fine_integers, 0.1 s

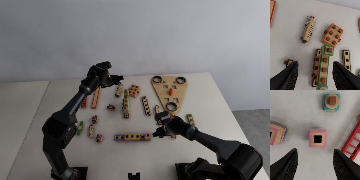R 209 -191 92, 24 9 -97, 31 -95 -1, 50. L 442 98 273, 51 -11 -85, 9 -98 18, 50. Camera -96 -35 887, 62 0 -79, -3 -100 -3
20905,-19083,9249,-30320,-4810,-3914,4989,44197,9820,27298,28820,1988,7778,4952

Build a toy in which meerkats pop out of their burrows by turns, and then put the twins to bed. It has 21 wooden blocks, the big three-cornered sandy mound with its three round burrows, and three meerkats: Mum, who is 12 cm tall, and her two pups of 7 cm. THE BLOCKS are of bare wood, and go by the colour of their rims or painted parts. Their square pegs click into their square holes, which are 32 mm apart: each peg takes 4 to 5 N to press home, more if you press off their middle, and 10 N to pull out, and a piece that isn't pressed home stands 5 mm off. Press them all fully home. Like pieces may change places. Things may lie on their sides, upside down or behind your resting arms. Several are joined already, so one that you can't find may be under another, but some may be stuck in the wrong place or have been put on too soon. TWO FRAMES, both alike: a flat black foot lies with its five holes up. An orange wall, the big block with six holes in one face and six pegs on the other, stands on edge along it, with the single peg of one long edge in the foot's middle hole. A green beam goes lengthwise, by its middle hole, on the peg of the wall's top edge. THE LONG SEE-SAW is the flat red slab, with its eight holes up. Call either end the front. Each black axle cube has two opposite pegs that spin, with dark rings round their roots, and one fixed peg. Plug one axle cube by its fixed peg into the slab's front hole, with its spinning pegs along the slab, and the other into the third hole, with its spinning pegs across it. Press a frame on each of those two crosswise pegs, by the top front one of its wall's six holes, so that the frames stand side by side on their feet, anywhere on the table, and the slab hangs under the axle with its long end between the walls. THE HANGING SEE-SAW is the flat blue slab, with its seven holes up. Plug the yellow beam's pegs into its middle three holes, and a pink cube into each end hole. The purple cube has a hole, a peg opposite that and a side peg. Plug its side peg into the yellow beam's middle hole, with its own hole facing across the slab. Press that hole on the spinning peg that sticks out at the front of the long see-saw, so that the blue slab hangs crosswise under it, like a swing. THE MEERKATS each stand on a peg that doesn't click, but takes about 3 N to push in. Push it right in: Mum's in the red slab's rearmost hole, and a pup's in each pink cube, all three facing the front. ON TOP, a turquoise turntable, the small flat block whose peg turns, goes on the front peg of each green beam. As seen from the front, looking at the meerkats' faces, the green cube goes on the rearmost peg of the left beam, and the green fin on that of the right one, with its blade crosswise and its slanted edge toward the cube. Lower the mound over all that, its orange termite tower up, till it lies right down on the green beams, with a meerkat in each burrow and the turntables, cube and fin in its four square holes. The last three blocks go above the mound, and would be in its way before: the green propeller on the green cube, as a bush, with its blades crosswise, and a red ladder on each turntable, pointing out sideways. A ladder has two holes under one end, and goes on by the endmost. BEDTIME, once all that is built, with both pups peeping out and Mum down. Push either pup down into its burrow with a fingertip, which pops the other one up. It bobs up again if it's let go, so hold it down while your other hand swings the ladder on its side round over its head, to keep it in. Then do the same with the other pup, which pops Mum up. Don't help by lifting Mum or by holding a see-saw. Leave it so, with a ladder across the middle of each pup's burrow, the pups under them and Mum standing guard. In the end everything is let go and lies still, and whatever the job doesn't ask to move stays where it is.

21437,-19143,8391,-30399,-4746,-3963,4966,44184,9812,27313,28821,1998,7765,4906
